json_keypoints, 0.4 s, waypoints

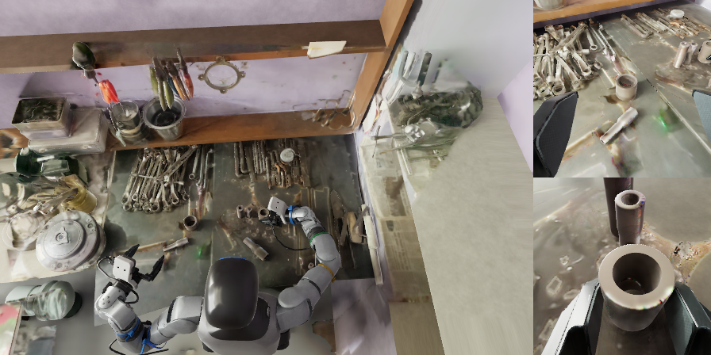R 353 -63 31, 21 83 -51, 96 -27 -3, 39. L 164 273 195, 89 -38 -27, -39 -92 3, 82. Camera -105 -47 1119, 49 -2 -87, -1 -100 2
{"right": {"points": [327.5, -163.5, 91.5, 324.3, -55.5, 31.5, 381.6, -71.3, 29.5]}, "left": {"points": [57.4, 318.3, 226.4, 144.2, 226.0, 195.9, 183.4, 319.9, 193.2]}}

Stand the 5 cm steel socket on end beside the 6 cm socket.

{"right": {"points": [331.6, -160.7, 96.4, 337.4, -52.2, 40.5, 381.6, -64.7, 39.8]}, "left": {"points": [57.3, 318.2, 226.6, 144.2, 226.0, 195.9, 183.4, 319.9, 193.4]}}
